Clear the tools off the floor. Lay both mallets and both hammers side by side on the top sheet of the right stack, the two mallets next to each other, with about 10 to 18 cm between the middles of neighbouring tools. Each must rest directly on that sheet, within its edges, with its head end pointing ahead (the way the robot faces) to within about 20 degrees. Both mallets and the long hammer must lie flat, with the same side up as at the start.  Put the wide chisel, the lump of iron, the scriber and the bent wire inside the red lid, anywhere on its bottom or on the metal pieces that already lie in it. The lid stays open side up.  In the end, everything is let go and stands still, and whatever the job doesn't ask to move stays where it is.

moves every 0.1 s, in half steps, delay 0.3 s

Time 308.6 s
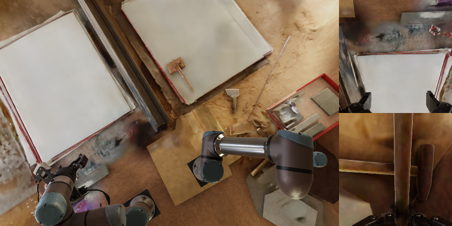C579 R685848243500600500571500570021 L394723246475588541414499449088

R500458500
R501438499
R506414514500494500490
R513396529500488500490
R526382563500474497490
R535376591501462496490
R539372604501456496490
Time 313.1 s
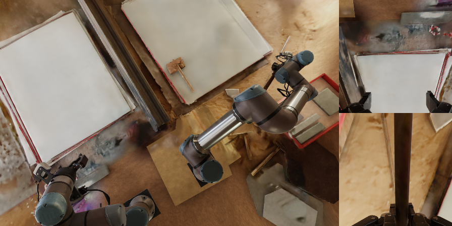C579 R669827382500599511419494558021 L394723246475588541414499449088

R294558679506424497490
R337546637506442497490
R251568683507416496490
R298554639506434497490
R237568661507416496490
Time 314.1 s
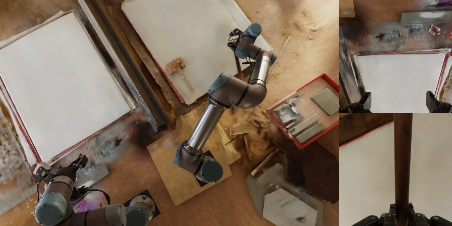C579 R610843434494599515401496484021 L394723246475588541414499449088

R319546560504450498490
R367534542503464500490
R419522525503478500490
R455514512500488500490
R476508505
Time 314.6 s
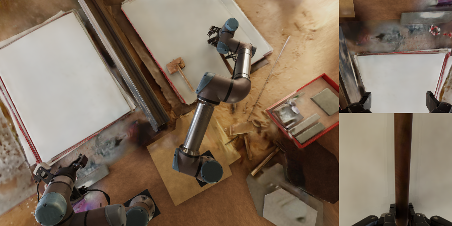C579 R579851447491598516410499455021 L394723246475588541414499449088

R487506502
R492504500
R497504500
hold
hold
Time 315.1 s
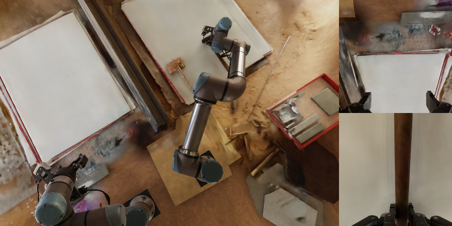C579 R572852449490598515414499449021 L394723246475588541414499449088

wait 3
R500502500
R500504500
R500510500
R500514500
R500514500
R500514500
R500510500
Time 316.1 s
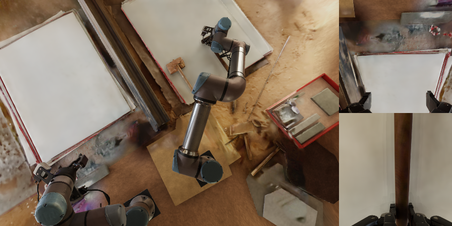C579 R571854449490598515414499449021 L394723246475588541414499449088

R500506500
R500502500500500500524
R500500500500500500524
R500500500500500500524
R500500500500500500524
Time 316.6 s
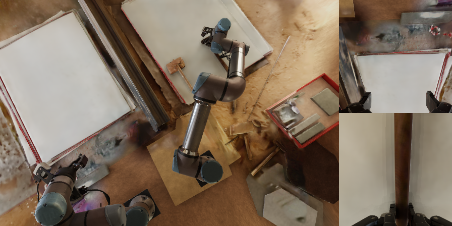C579 R571855449490598515414499449021 L394723246475588541414499449088

R500500500500500500522
R500500500500500500508
R500492500
R500484500
R500464500
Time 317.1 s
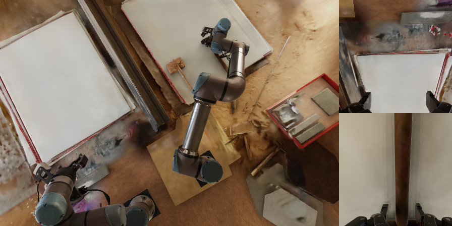C579 R571855449490598515414499449045 L394723246475588541414499449088

R500442500
R515416493500504500540
R529398484500510500540
R528416482500510500540
R522440485500508500540
R514464491500504500534
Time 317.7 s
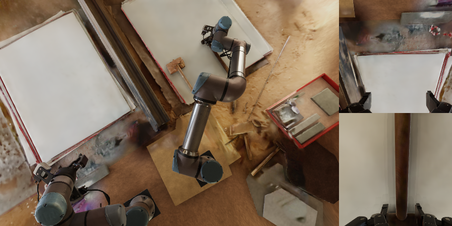C579 R572849449490598515414499449045 L394723246475588541414499449088

R507482496500502500520
R503490497500500500506
R503494497
R501496499
hold
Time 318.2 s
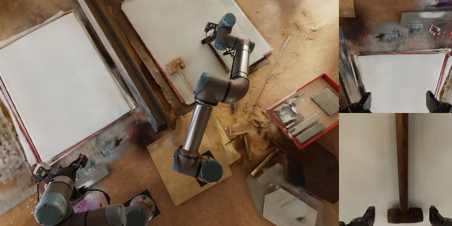C579 R575841447490598516412499452085 L394723246475588541414499449088

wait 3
R506500497499502501500
R525494482497510500500
R554486463497520500500
R590474437494532500500
R626464405494544500500
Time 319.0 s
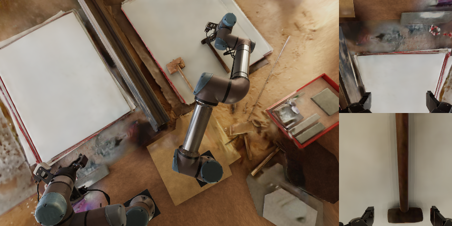C579 R575840447490598515412499452087 L394723246475588541414499449088

R655456372492558500500
R677450334492570500500
R689446299489580500500
R647458334492564500500
R645456307492570500500
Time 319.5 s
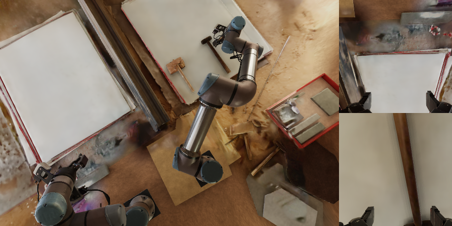C579 R590836436493599514405497469087 L394723246475588541414499449088

R640456277490576502500
R607466318492562500500
R606466281492572500500
R596468249489580500500
R573476293492566500500
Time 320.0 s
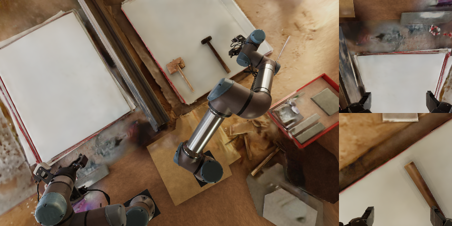C579 R614829407497599511400496506087 L394723246475588541414499449088

R563476259492576500500
R546480237492582500500
R531486287493566499500
R514490262492574500500
R494496248490580499500
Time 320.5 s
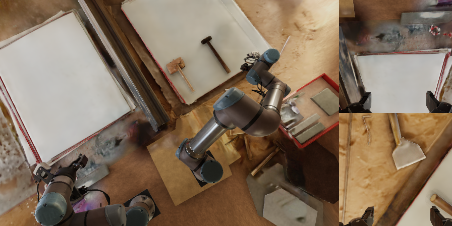C579 R628824374500600506410497543087 L394723246475588541414499449088

R489500299492564500500
R472504286492570500500
R454510282492572500500
R439516274492576500500
R424520278491576497500
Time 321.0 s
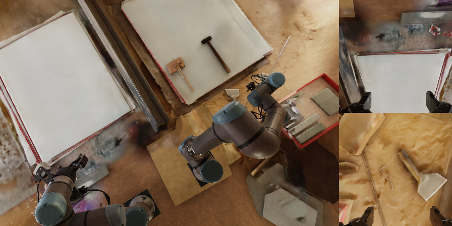C579 R630823338502600501433500574087 L394723246475588541414499449088

R419522298491570497500
R419524329493562499500
R429522366493550499500
R445518404496538499500
R463512440497524500500
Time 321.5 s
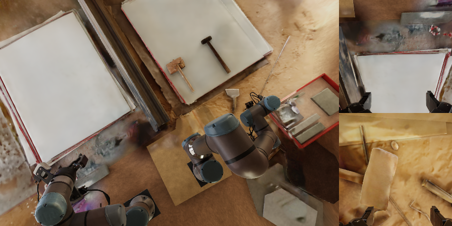C579 R621825306502600496464504593087 L394723246475588541414499449088

R479506467499514499500
R490504482500506500500
R496502493
R498502496
hold
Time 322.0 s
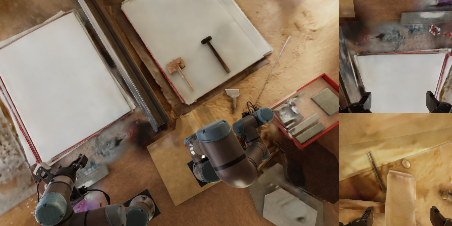C579 R614827292501600494482506598087 L394723246475588541414499449088

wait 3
R501512501
R501524501
R501524501
R501532501
R500536503
R499530501
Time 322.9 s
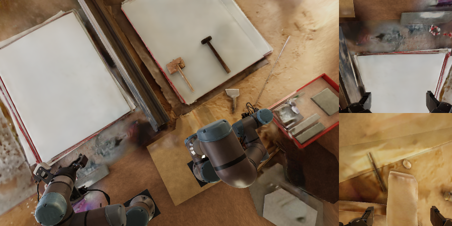C579 R613828291501600494483506598087 L394723246475588541414499449088

R499534501
R499538501
R500530500
R500534500
R500538500
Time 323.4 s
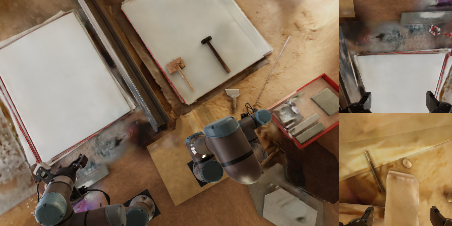C579 R614833291501600494483506598087 L394723246475588541414499449088

R500532500
R500536500
R500538500
R499530501
R499534501
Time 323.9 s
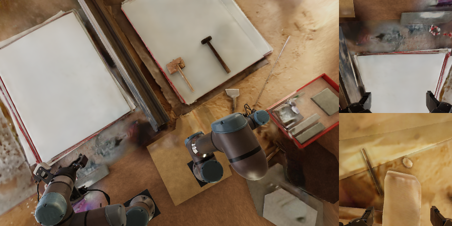C579 R614838291501600494483506598087 L394723246475588541414499449088

R499536501
R499534501
R500532500
R500526500
R499522499
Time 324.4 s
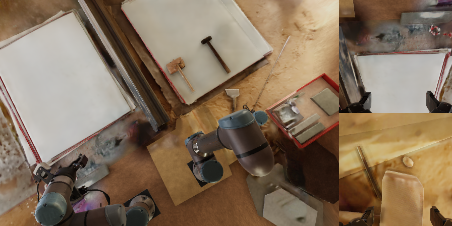C579 R614843291501600494483506598087 L394723246475588541414499449088

R499514499
R499508499
R500504500500500500460
R500502500500500500460
R500500500500500500460
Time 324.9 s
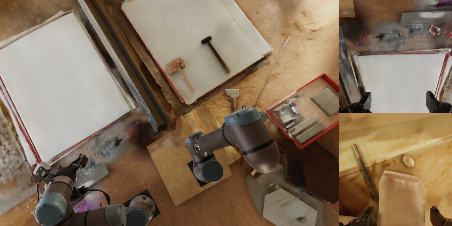C579 R614847291501600494483506598087 L394723246475588541414499449088

hold
R500498500500500500460
R499498501500500500460
R499496501500500500460
R499496501500500500460
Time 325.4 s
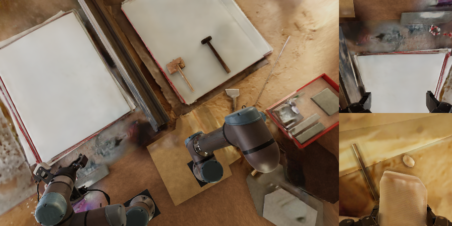C579 R614847291501600494483506598070 L394723246475588541414499449088

R500488500
R500480500
R501460501
R501442501
R509412517
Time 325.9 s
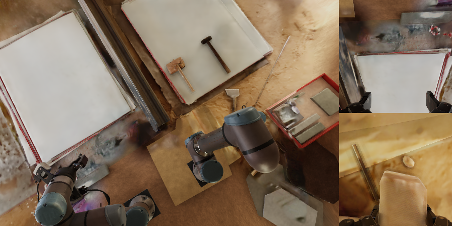C579 R613846291501600494483506598070 L394723246475588541414499449088

R514390532500498500490
R518390550500496500490
R523396563503494500490
R524406570503494500490
R526414574503494500490
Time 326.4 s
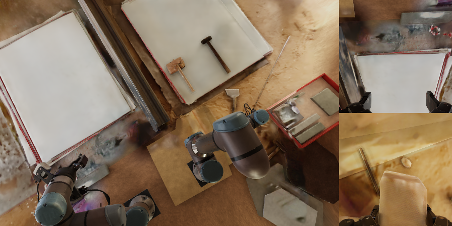C579 R614837292501600494483506598070 L394723246475588541414499449088

R520436558
R514458541
R509474522
R506486514
R504492507
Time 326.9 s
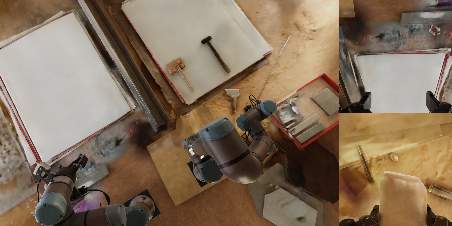C579 R617824302500600495480505598070 L394723246475588541414499449088

R504494504
R503496503
hold
hold
hold
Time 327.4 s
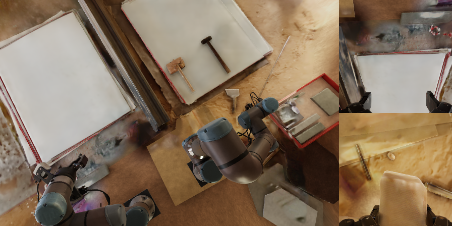C579 R618822304500600495479505598070 L394723246475588541414499449088

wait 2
R502500507
R507500534500496500490
R512498575500494500490
R514498624500490500490
R509502679501486501490
R495508732501482501490
R469518779501480501490
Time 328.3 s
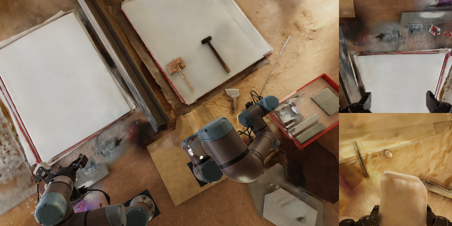C579 R619821308501600495478505597070 L394723246475588541414499449088

R466518727500484503490
R436528753500482503490
R397542774500480503490
R408538722500484503490
R366552748500482503490
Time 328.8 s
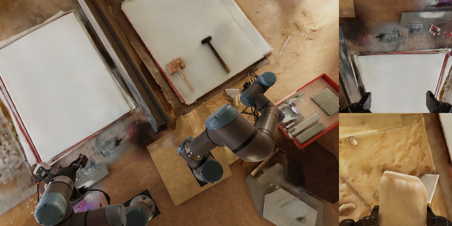C579 R618822341501600496470504595070 L394723246475588541414499449088

R393542680500486503490
R350556707500484503490
R305570723500482503490
R332560680500484503490
R294572685500484503490
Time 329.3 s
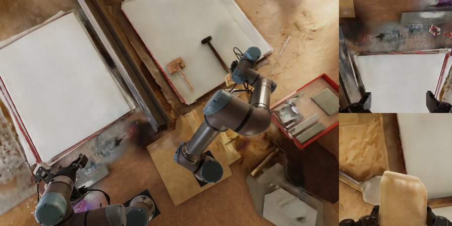C579 R603828376500600497462503592070 L394723246475588541414499449088

R345556628499488501490
R312566633499486501490
R291572627499486501490
R330560598499488501490
R321562589499488501490
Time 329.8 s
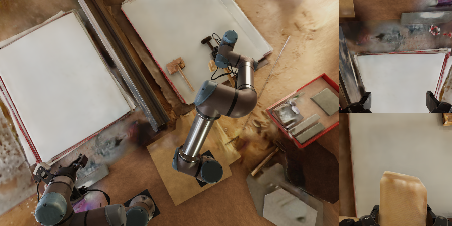C579 R577836404499600497454503589070 L394723246475588541414499449088

R339558571499490501490
R367548553499492501490
R406536535
R442522520
R469514509
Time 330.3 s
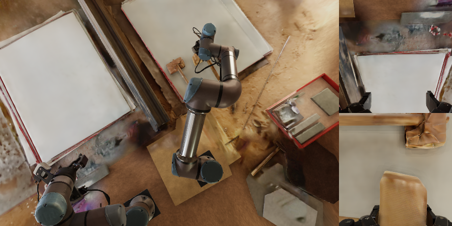C579 R551845420499600496449503586070 L394723246475588541414499449088

R485508505
R492506500
R496504499
R499504499
hold
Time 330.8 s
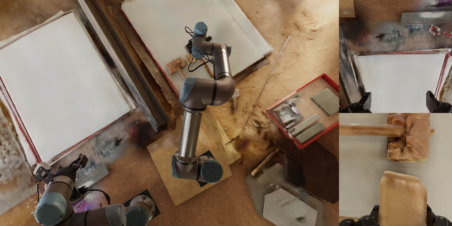C579 R542848423499600496447503585070 L394723246475588541414499449088

hold
hold
hold
hold
R500506500
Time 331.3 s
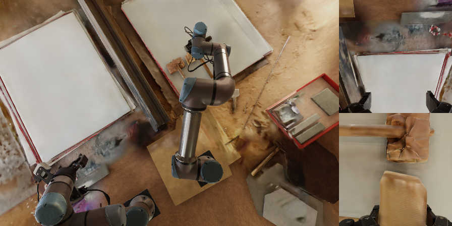C579 R541849423499600496447503585070 L394723246475588541414499449088

R500512500
R500514500
R500514500
R500512500
R500508500
R500504500500500500518
R500502500500500500518
R500500500500500500518
R500500500500500500518
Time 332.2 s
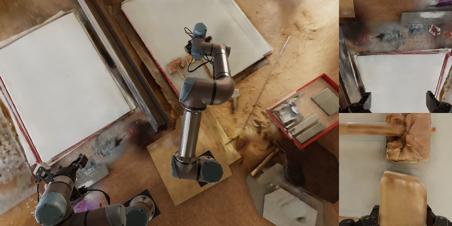C579 R541851423499600496447503585070 L394723246475588541414499449088

R500500500500500500518
R500500500500500500505
R500492500
R500484500
R500464500
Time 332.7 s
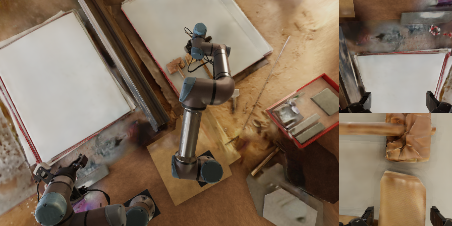C579 R541851423499600496447503585087 L394723246475588541414499449088

R500442500
R516410498500500500460
R528388496501500501460
R561370491501500501460
R586360488
R575390488501500501463
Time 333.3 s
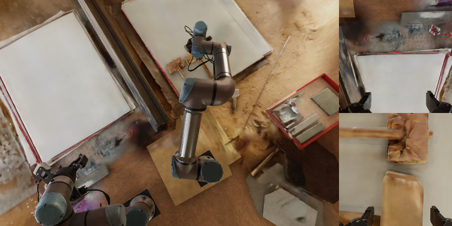C579 R541845423499600496447503585087 L394723246475588541414499449088

R558424489501500501477
R532456492500500500491
R517476494500500500494
R508488497
R504492498
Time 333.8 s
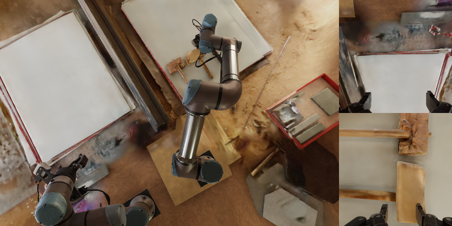C579 R551828422498600497447502585046 L394723246475588541414499449088

R503496497
hold
hold
hold
hold
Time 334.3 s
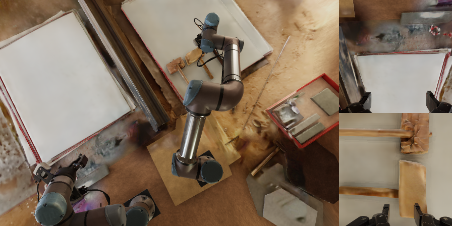C579 R553826422498600496447502585041 L394723246475588541414499449088

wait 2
R508502500
R538502495503498500500
R584502484
R642500467504498501500
R699500444504496501500
R751500416507496501500
R706500428504496501500
R735502401507496501500
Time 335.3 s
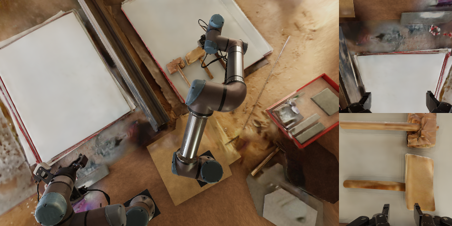C579 R562826420498600497446501584041 L394723246475588541414499449088

R763502369507496501500
R714502389507496501500
R745502350508496500500
R678502382506498500500
R712502338507496498500
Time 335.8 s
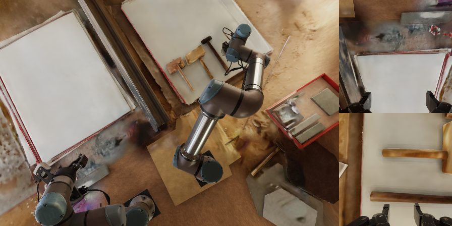C579 R597827406497600500445498583041 L394723246475588541414499449088

R659502373504498498500
R695502321507496496500
R645502359506496497500
R676502303507496496500
R633502345506496497500
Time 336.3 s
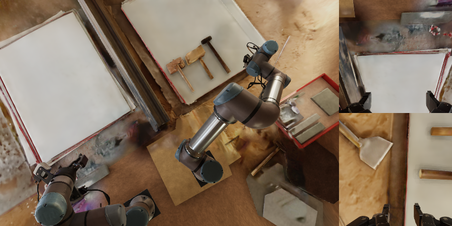C579 R628827386498600504443496582041 L394723246475588541414499449088

R656504290506496494500
R616502334504496496500
R632504280506496494500
R632506234505494491500
R605504277504496493500
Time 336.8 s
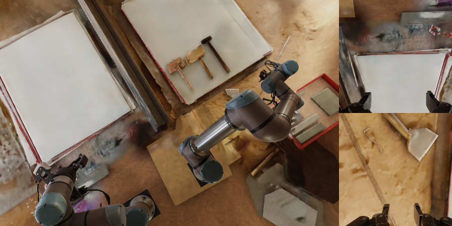C579 R652828360500600507441494581041 L394723246475588541414499449088

R597506242505496491500
R565504310503496494500
R558504276503496491500
R548506253501496490500
R533504297501496493500
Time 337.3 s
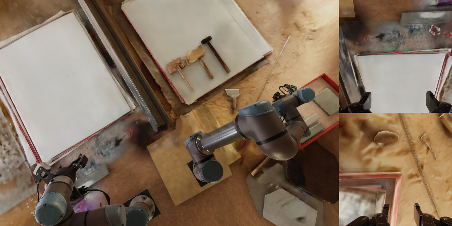C579 R670828325503600509439495579041 L394723246475588541414499449088

R520504282500496492500
R506506282500496492500
R494506277498496490500
R483506285498496490500
R477506312498496490500
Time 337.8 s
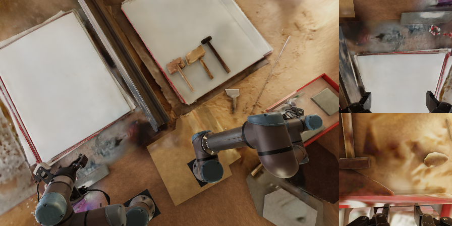C579 R677829292507599510437497578041 L394723246475588541414499449088

R474504348498496493500
R479502392500498494500
R484502432
R492500462
R495500482
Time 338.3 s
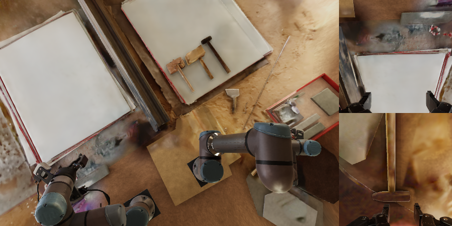C579 R675830262512599509436500577041 L394723246475588541414499449088

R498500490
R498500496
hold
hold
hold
